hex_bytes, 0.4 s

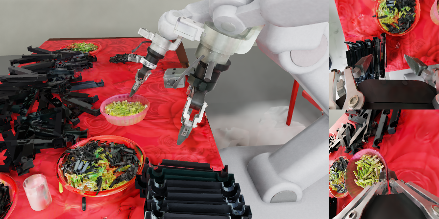R -127 470 931, -51 84 -19, 14 30 94, 8. L 36 355 515, -31 95 4, 15 0 99, 88. Camera 551, 0 50 87, 100 0 0

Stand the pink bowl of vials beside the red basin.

7FB7ED850800800800FFF800800800800800800012
